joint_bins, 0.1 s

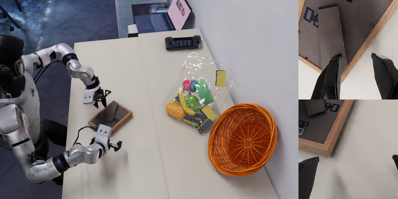R joints -22 -42 6 -6 17 35 54, 310 -133 54, 44 69 -58, 84 -55 -2, 83. L joints -79 53 -73 -19 -8 46 -56, 291 54 67, 19 -26 -95, -89 36 -27, 35. Camera 328 -782 979, 15 66 -73, 97 -23 -1

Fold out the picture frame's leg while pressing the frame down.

119 130 136 122 126 142 125 255 141 138 134 120 127 115 140 67
